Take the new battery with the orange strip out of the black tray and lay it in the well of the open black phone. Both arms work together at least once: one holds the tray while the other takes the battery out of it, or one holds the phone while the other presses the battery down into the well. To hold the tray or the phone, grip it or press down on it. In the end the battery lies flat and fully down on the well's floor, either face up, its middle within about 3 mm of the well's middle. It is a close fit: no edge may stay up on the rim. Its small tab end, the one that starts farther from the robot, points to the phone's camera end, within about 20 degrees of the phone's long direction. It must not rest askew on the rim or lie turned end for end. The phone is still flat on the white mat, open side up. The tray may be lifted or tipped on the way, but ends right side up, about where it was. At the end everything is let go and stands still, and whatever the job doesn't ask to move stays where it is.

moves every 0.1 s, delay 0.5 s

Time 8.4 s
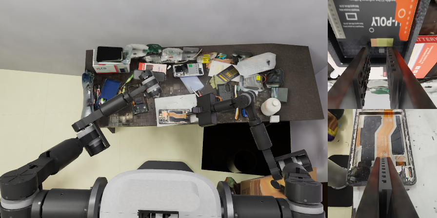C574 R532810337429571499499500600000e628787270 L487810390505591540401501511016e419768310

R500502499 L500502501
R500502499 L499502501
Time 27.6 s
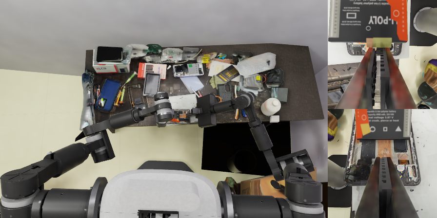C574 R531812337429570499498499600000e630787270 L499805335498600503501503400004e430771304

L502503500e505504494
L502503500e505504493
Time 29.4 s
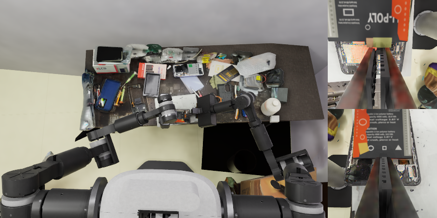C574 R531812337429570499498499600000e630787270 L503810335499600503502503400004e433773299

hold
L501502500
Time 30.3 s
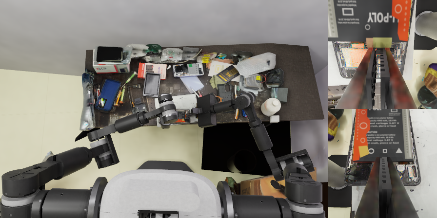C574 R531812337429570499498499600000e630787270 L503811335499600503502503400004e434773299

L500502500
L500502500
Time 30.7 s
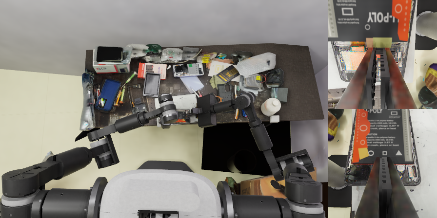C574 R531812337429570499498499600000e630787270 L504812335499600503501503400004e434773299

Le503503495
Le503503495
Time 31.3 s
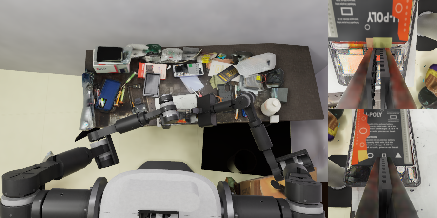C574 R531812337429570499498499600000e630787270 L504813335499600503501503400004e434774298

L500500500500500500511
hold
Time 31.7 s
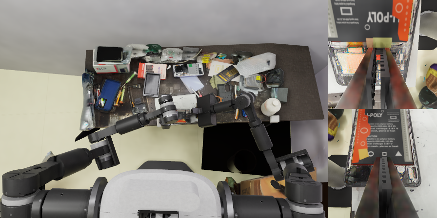C574 R531812337429570499498499600000e630787270 L504814335499600503501503400004e434774298

hold
L501496500
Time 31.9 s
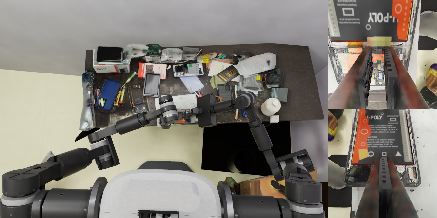C574 R531812337429570499498499600000e630787270 L504814335499600503501503400014e434774298

L503493500
L508496501500500499500
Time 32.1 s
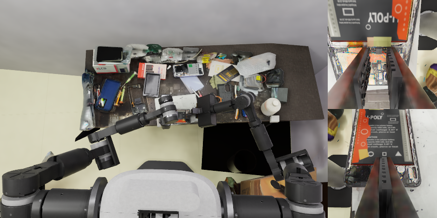C574 R531812337429570499498499600000e630787270 L504814335499600503501503400015e434774298

L511499501
L510500501500500498500
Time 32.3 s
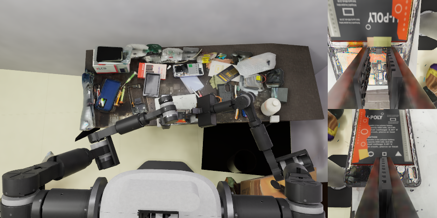C574 R531812337429570499498499600000e630787270 L504814335499600503501503400015e434774298

L510500501
L508500500
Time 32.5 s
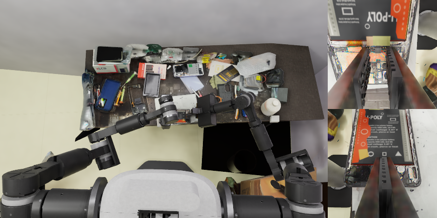C574 R531812337429570499498499600000e630787270 L504813335499600503500503400015e434774297

L505500500
R500500500 L505500501500500499500
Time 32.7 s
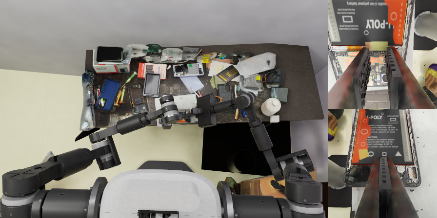C574 R531812337429570499498499600000e630787270 L506813334499600502500502400015e436774297

R500501500e505497503 L506500501
Re506497503 L506500500
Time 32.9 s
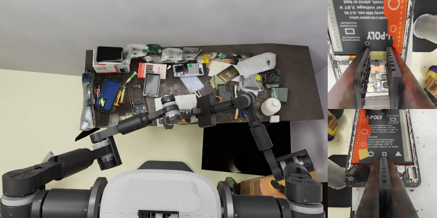C574 R531812337429570499498499600000e630787270 L508813334501600502501502400015e437773297

L506500500500500499500
R500501500 L505500501
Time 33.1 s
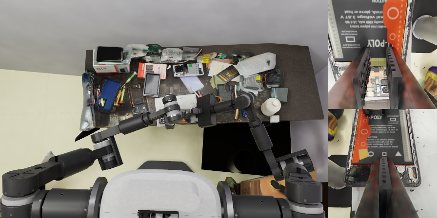C574 R531812337429570499498499600000e630787270 L509813334501600502500502400015e438773297

L504500501
L504500500500500499500
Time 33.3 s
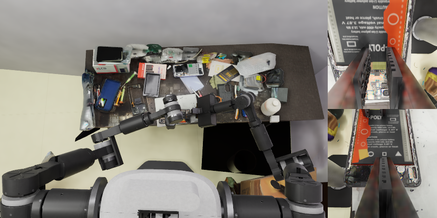C574 R531813337429570499499499600000e630786270 L510813334502600502501502400015e438773297

L504500500
L503500500
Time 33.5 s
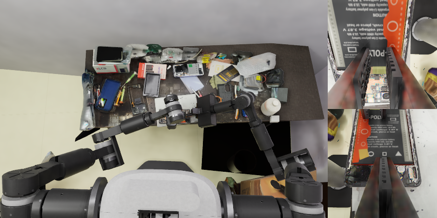C574 R531813337429570499498499600000e631786270 L512813334502600502500502400015e439772297

L503500501
R500501500 L503500501
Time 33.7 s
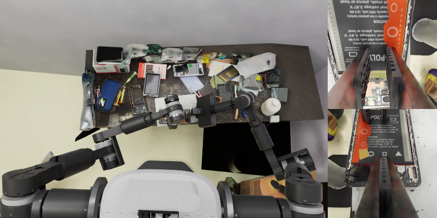C574 R531813337429570499498499600000e631786270 L513814334503600502500502400015e440772297

L503500500e497498504
Re505497503 L501501500e496499503
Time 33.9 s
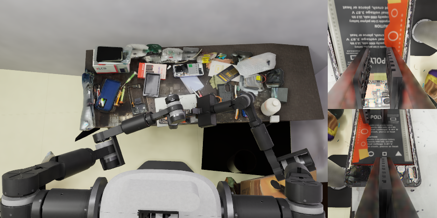C574 R531813337429570499498499600000e631786270 L514813335503600502500502400015e440772297

Re505496504 L499502502
L500502501
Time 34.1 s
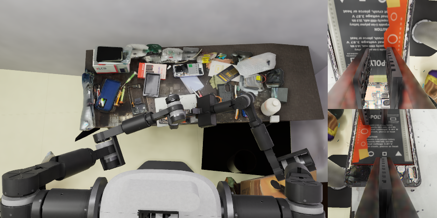C574 R531813337429570499498499600000e631786270 L514814335503600502500502400015e440772297

R500501500 L500502500
L500503500
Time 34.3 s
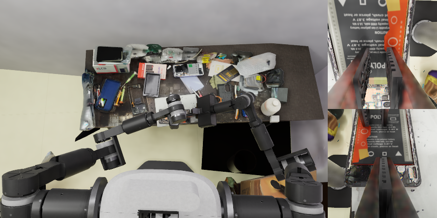C574 R531813337429570499499499600000e631786270 L515813334504600502501502400015e441771297

L500503500
L500502500
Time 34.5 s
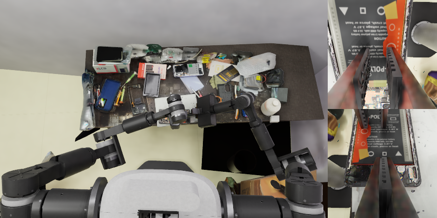C574 R531813337429570499498499600000e632785270 L516813334504600502500502400015e441771298

R499501500 L500502501
L500502501
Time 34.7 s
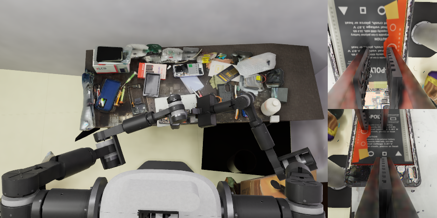C574 R531813337429570499498499600000e632785271 L516814334504600502500502400015e441771298

hold
Re504498503
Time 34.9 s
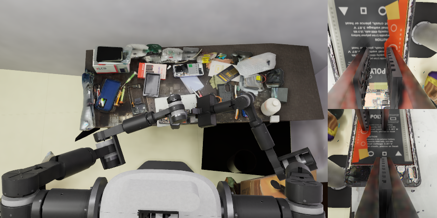C574 R531813337429570499498499600000e632785271 L516814335504600502500502400015e441771298

Re503498503
hold
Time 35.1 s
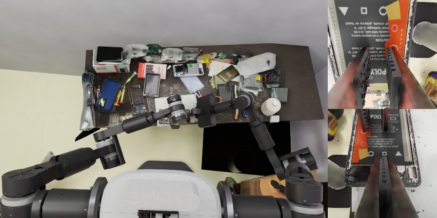C574 R531813337429570499498499600000e633785271 L516814335504600502500502400015e441771298

hold
hold
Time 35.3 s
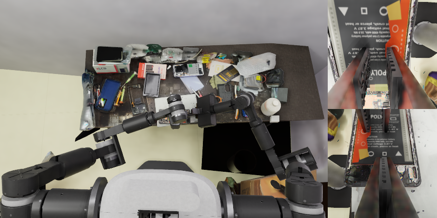C574 R531813337429570499498499600000e633785271 L516815335504600502500502400015e441771298

R500497500 L500494500
R500495500 L500488500
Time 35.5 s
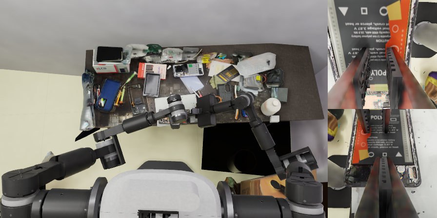C574 R531813337429570499498499600000e633785271 L516815335504600502500502400015e441771298

R500496500 L501489500
R501493500500500500540 L500489500500500499533
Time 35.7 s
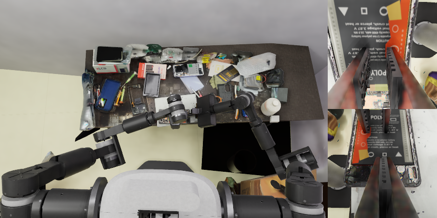C574 R531813337429570499498499600000e633785271 L516815335504600502500502400015e441771298

R501490500500500500540 L498487500500500499533
R501489501500500500526 L497485500501500499516
R501489501500500500506 L497486500
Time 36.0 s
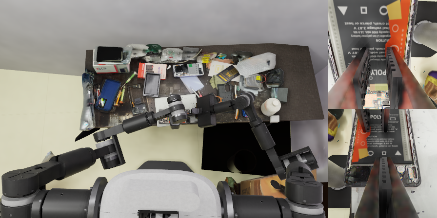C574 R531813337429570499499500600000e633785271 L515814335503600502500502400015e441771298

R501489501 L497486500
R501490500e507494506 L498488501e498493509
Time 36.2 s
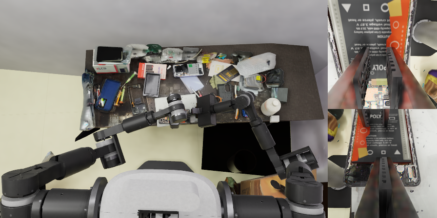C574 R531812337429570499499500600007e634784272 L515812335503600502500502400023e441770299

R502490500500500500540e508493507 L498488501500499500532e497493510
R503489501501500500540 L495486502500500501532
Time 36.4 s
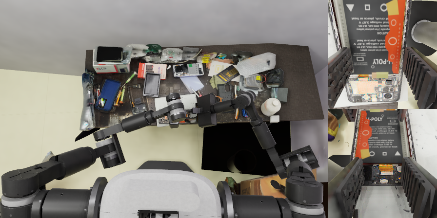C574 R531810337429571499499500600037e634784272 L514809335504600502500502400048e441770299

R502488501501500500524 L495486501500500500516
R502488500 L496486500
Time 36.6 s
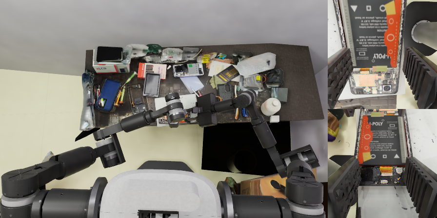C574 R532808337429571499499500600040e634783273 L514806335504600503500503400048e441769300

R501488501 L496487500
R502488501 L496487500
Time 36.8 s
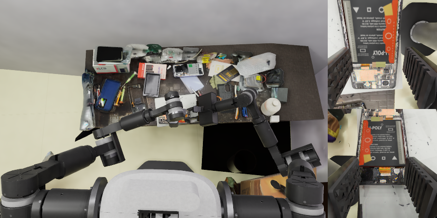C574 R532806337429571499499500600048e635782275 L514803335505600502500502400056e440768301

R502489500 L496488500e494493510
R501495501e506494505 L499494500e494494508
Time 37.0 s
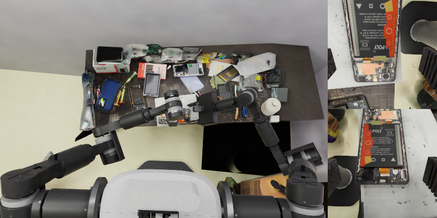C574 R532804337429571499499500600078e637781276 L512801335504600502500502400080e440767302

Re505495504 L499498502
hold
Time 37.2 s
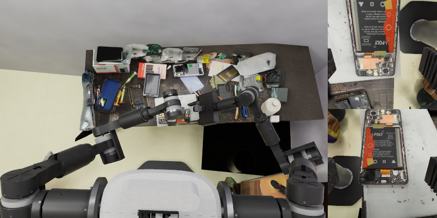C574 R533801337429571499499500600080e637781277 L511798335504600502500502400080e440767303

hold
hold
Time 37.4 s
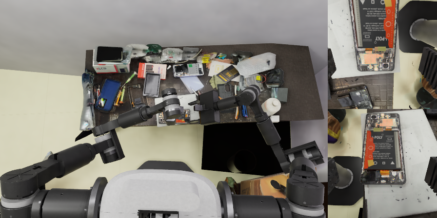C574 R533799337429571499499500600080e637780278 L511795335504600502501502400080e440766304

hold
hold
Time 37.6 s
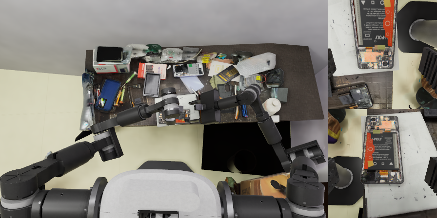C574 R533798337429571500499499600080e638779278 L510794335504600502501502400080e439765306

hold
hold
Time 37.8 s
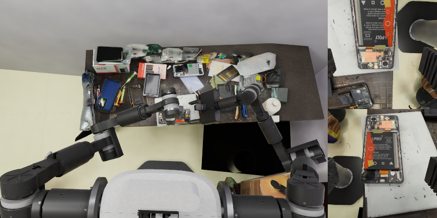C574 R533798337429571500498499600080e639779279 L510794335504600502501502400080e439765306

hold
hold
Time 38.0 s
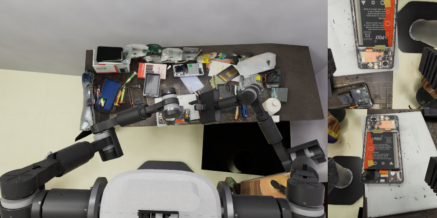C574 R533798337429571500498499600080e639779279 L510794335504600502501502400080e439765306

hold
hold
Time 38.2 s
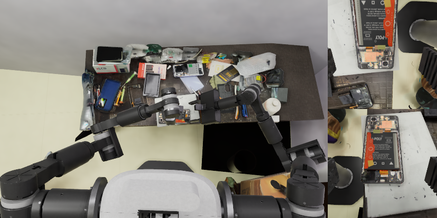C574 R533798337429571500498499600080e639779279 L510794335504600502501502400080e439765306

hold
hold
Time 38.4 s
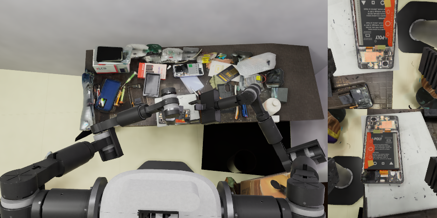C574 R533798337429571500498499600080e639779279 L510794335504600502501502400080e439765306

done
